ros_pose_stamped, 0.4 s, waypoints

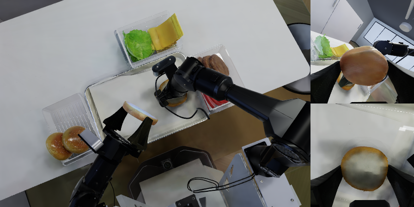R 301 -83 26, 7 9 -99, 22 -97 -7, 89. L 243 56 193, 62 -78 5, -63 -46 63, 91. Camera 162 27 756, 17 -6 -98, -34 -94 0
right_pose: {position: {x: 0.3009, y: -0.0833, z: 0.0256}, orientation: {x: -0.993, y: -0.109, z: -0.038, w: 0.041}}
right_gripper: {position: 0.0889}
left_pose: {position: {x: 0.2428, y: 0.0555, z: 0.1926}, orientation: {x: 0.686, y: -0.074, z: 0.510, w: 0.514}}
left_gripper: {position: 0.0907}

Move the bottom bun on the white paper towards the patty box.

right_pose: {position: {x: 0.3009, y: -0.0834, z: 0.0255}, orientation: {x: -0.993, y: -0.108, z: -0.036, w: 0.039}}
right_gripper: {position: 0.0996}
left_pose: {position: {x: 0.2412, y: 0.0565, z: 0.1914}, orientation: {x: 0.688, y: -0.076, z: 0.511, w: 0.510}}
left_gripper: {position: 0.0791}
